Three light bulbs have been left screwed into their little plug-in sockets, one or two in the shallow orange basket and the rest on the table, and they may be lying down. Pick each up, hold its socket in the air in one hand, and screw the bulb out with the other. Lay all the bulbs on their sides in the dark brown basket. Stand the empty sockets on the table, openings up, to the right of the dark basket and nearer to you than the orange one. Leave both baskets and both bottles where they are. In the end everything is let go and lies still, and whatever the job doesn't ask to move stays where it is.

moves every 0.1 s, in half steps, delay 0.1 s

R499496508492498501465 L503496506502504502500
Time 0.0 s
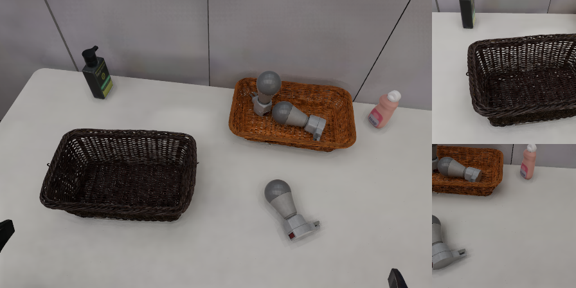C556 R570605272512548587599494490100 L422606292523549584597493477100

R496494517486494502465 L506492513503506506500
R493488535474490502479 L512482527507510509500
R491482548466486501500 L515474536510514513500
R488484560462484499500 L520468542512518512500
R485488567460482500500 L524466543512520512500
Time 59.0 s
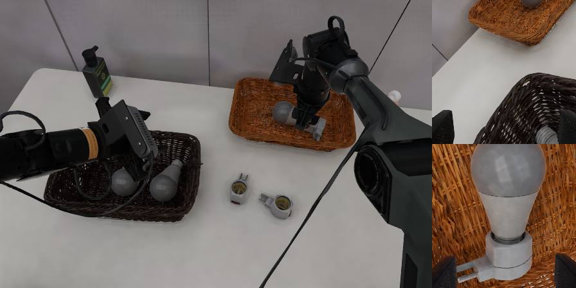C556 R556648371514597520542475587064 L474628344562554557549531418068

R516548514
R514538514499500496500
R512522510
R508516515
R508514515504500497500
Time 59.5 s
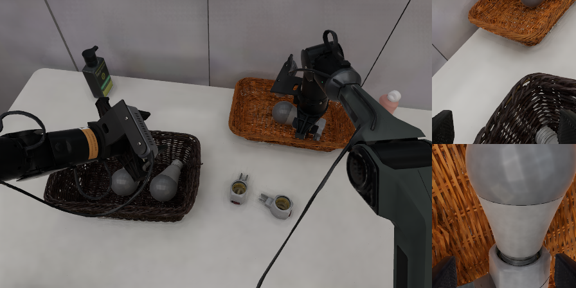C556 R559657372515598515543480588064 L474628344562554557549531418068

R508514515
R508516515
R508514513
R508514515505498495500
R508510513505498495500
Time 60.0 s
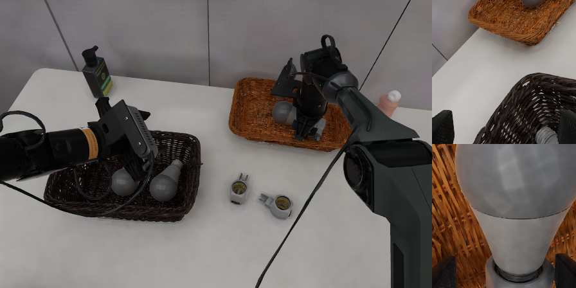C556 R559661373516598515543480588064 L474628344562554557549531418068

R506504513506498497500
R506500511
R503498510
R503498510
R503498508
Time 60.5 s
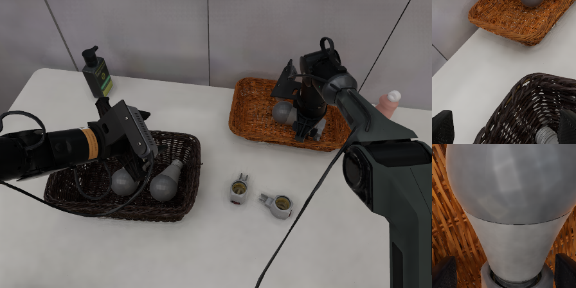C556 R560662373516597515543479588064 L474628344562554557549531418068

R503498506
R503500504
hold
hold
hold
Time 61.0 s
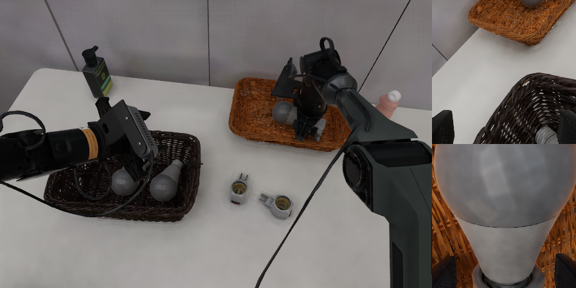C556 R560661375517597518542477588064 L474628344562554557549531418068

hold
R500500498498500500460 L500500500500500500507
R500500498498500500460 L500500500500500500507
R500500498498500500460
R500500498498500500460
R500500498500500500460
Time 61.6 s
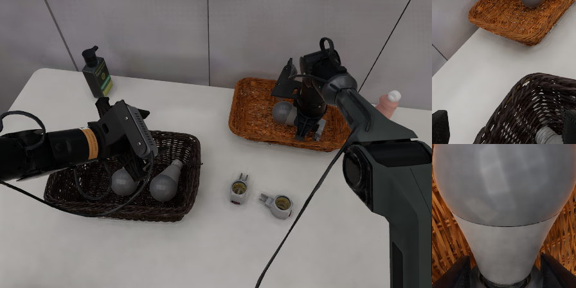C556 R560662375517597517542477588045 L474628344562554557549531418074

R500500500500500500460
R498480498 L511498494506506501500
R496460499502498500490 L521496489510512503500
R481440495506484501490 L534488485521520505500
R467426493511472505490 L542482482529524506500
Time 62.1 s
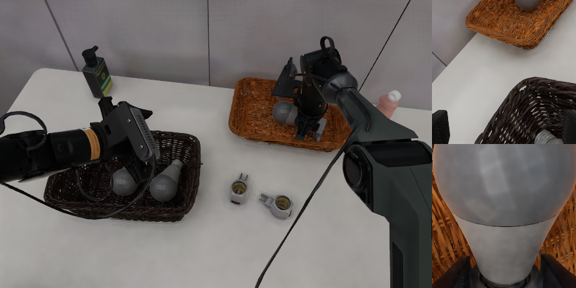C556 R560660374517597517541477588045 L476627344563552557545534418074

R453426483515464506490 L546482481536526509500
R440436478518460510490 L544484482538526511500
R441436470518462510490 L541490476536524509500
R446432465520464509490 L540496472532522510500
R458438472517472508490 L531502475523516507500
